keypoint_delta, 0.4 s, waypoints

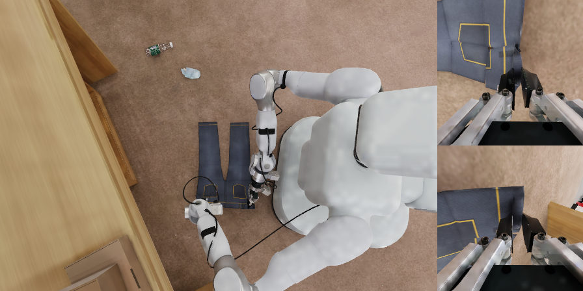R 153 1334 -78, -19 66 -73, 2 -74 -67, 12. L -64 1334 -81, 0 100 -1, 3 -1 -100, 11. Camera 1441, 0 98 18, 100 0 0

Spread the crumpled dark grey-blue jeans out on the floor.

R500504498501491492500508508 L505503494497500512498500490
